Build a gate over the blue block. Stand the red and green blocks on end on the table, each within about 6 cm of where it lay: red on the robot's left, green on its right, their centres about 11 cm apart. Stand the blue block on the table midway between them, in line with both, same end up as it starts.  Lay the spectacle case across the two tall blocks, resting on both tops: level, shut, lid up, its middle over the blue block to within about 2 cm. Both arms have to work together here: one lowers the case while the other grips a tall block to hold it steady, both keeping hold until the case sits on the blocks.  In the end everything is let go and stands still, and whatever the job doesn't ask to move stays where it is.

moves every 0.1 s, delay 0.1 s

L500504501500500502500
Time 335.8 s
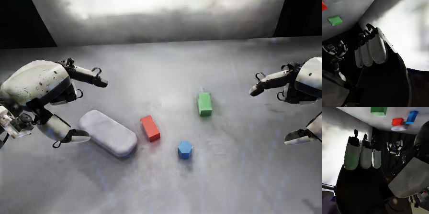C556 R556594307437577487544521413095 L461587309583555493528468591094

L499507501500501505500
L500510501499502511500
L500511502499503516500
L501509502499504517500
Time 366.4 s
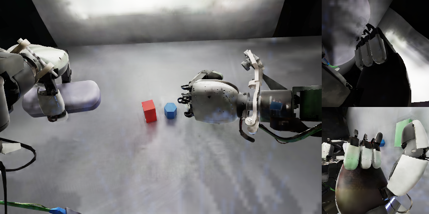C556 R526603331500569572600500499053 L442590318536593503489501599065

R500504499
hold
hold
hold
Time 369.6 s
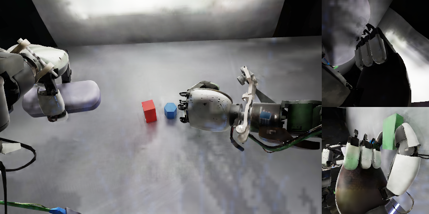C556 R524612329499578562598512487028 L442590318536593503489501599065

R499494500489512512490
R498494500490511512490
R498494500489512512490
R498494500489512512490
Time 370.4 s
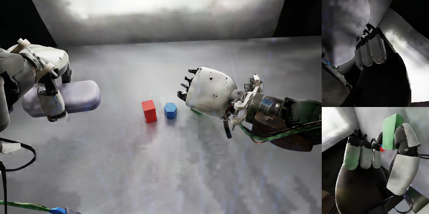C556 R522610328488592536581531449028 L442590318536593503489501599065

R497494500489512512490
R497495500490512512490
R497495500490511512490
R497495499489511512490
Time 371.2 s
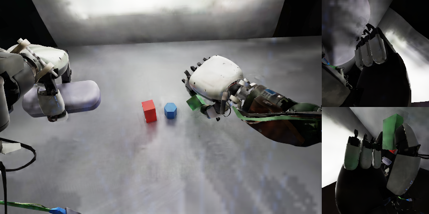C556 R520608327465593514548531418028 L442590318536593503489501599065

R497496499489511512490
R497496500490511512490
R498497501490512512490
R498497500489512512490
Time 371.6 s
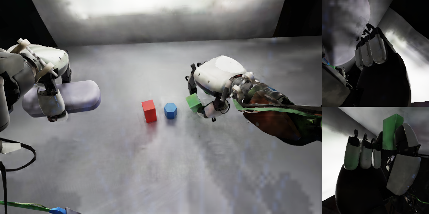C556 R519608327452588507529523407028 L442590318536593503489501599065

R498497500489512512490
R497497500489512512490
R497498500490512512490
R497499499490511512490
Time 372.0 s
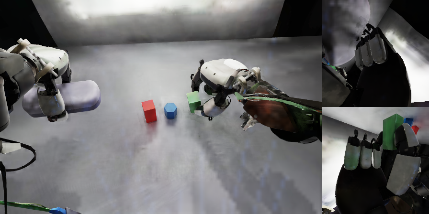C556 R519608327439579503509511401028 L442590318536593503489501599065

R497499499489511512490
R497502499493507507490
R496504499497503503490
R496504499499502502490
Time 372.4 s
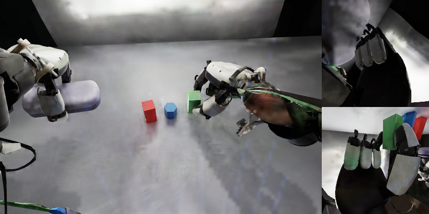C556 R518608326431573502499501400028 L442590318536593503489501599065

R498503499
hold
R502500501
R502499502
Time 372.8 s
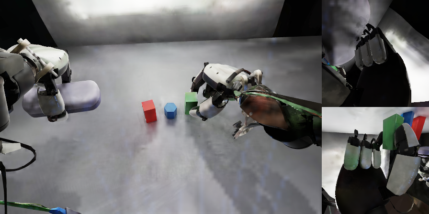C556 R517609326430571502497501400028 L442590318536593503489501599065

R502500501
R502500501
hold
R501499501
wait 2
R501502502
R502505503
R502508503
R502508501
R500507500
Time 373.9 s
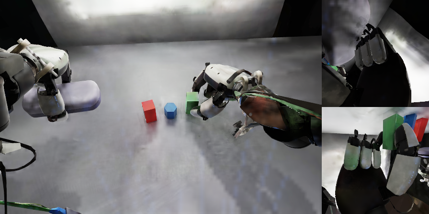C556 R518611327430571503497501400028 L442590318536593503489501599065

R500507500
R500507500
R500508500
R500508500
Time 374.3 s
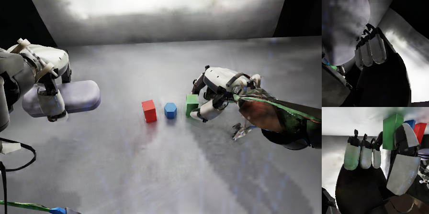C556 R518613327430571503497501400028 L442590318536593503489501599065

R500509499
R500500500500500500490
R500500500
hold
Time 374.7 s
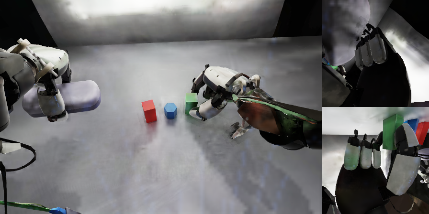C556 R517613328429570504496502400028 L442590318536593503489501599065

hold
hold
L510502501
L520503502
L533504503
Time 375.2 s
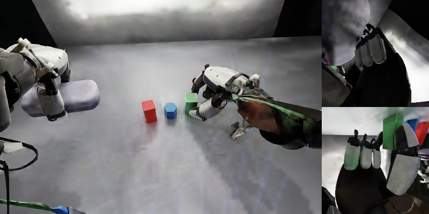C556 R517613328429571504496502400028 L442590318535594505487500599065

L543505503
L537504502
L537504502500501499490
L539504503
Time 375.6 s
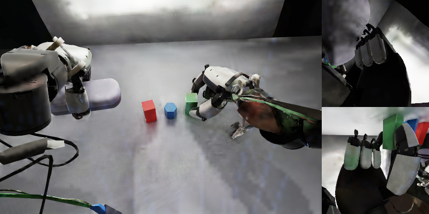C556 R517613328429571504496502400028 L455591319536593504487500599065

L541503503500499500490
L545504503
L546504503
L544504504
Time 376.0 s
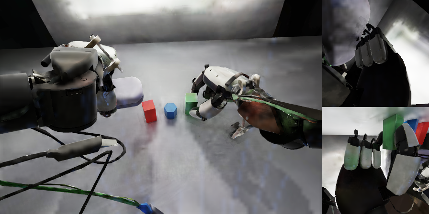C556 R517613328429571504496502400028 L469592321535593505485500599065

L544504503500500499490
L544504503
L543504503
L539504503
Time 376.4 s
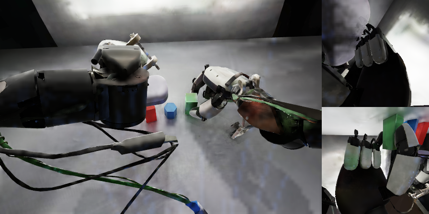C556 R517613328429571504496502400028 L483593322536593505485500599065

L533505502500500500490
L527504501
L523503501
L516502501
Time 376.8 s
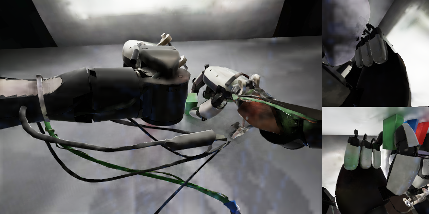C556 R517613328429571504496502400028 L493595323535593505484500599065

L512503501
L510504501
L509504501
L510505500
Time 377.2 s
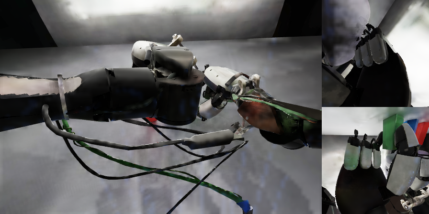C556 R517613328429571504496502400028 L496596324535593505484500599065

L510505500
L509505500
L508503500
L505502500
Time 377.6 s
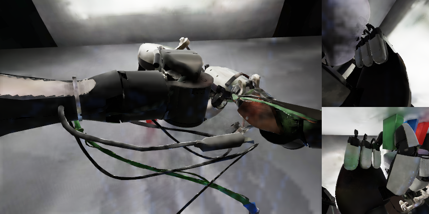C556 R517613328429571504496502400028 L499598324535593505484500599065

L503501500
hold
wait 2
L501503500
L501506500
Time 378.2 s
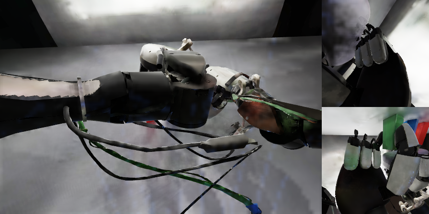C556 R517613328429571504496502400028 L499598324536593506484500599065

L501506499
L501506500
L501506500
L500507500
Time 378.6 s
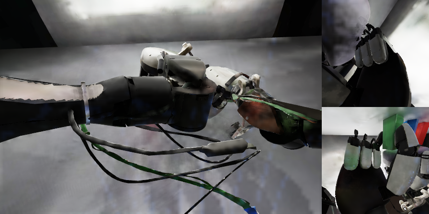C556 R517613328429571504496502400028 L499600324535593506484500599065

L501507500
L501507500
L501507499
L500506498
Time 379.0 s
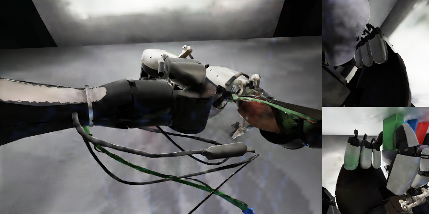C556 R517613328429571504496502400028 L499601324535593507484498599065

L500506498
L500500500500500500490
hold
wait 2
L500501499499500500529
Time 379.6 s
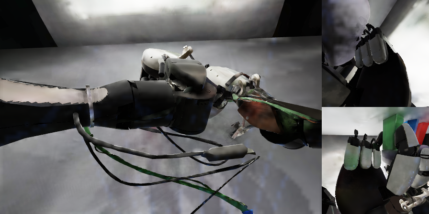C556 R517613328429571504496502400028 L499601325535593507484498599065

L500501499500500500529
L500501500500500500521
L500501499499500500513
L500501499499500500509
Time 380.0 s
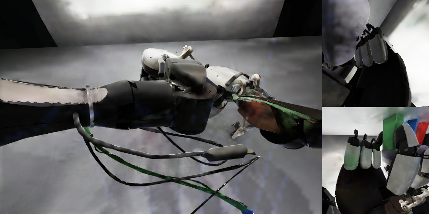C556 R517613328429571504496502400028 L499601325535593508484498599082

L500501499500500500506
L500501499500500500505
L501501499499500500505
L501501499499500500505
R500500500501500500528 L501489499
R500500500501500500528 L502478499
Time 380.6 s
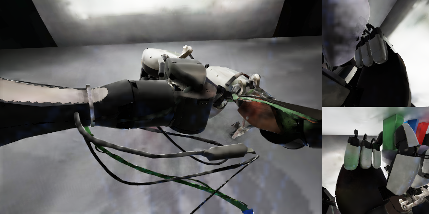C556 R518613328429571504496502400028 L499601324535594506484499599084

R508497500500500500517 L492472500
R515491502501501501509 L478472501
R517490502501501501506 L473478500
R526487505502501500506 L466486500
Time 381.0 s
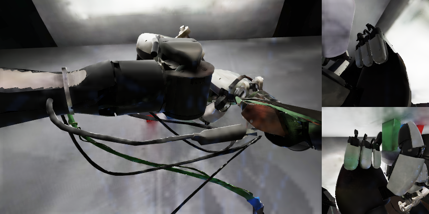C556 R521614326429571502497500400041 L495591325535593507485498599084

R530484505502501500505 L462492498
R534484505502501499505 L458493498
R524487506502502499505 L470496499
R525485505503501499507 L470497499
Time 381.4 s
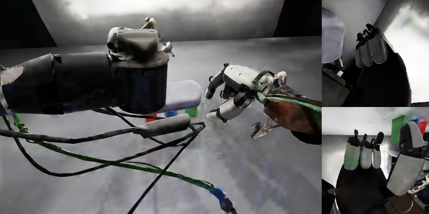C556 R531610327430571502497500400042 L482587325535593508483498599084

R527482504502501501507 L468497498
R529483503502501500506 L466497497
R527484505503501499505 L468498498
R521484505503501499505 L475497498
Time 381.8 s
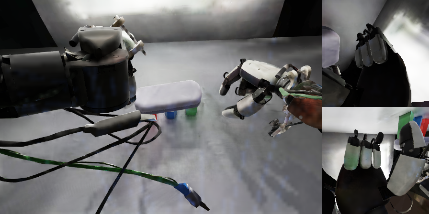C556 R540606326429570502497500400045 L472586324535593508483498599084

R515485504 L481497498
R511486504 L485497498
R509487504 L487497499
R508488504 L489498499
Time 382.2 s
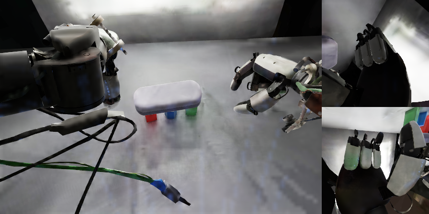C556 R544603326430571503497501400046 L466585324535593508484498599084

R506489504 L491499498
R505489504 L491499498
R505489503 L491498498
R505489504 L491498498
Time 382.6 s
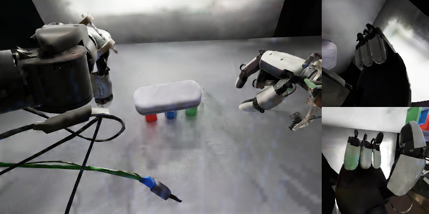C556 R546601326430571503497500400046 L463585324535593507484498599084

R503491504 L495499498
R501493504 L498500499
R499494503
R498494503
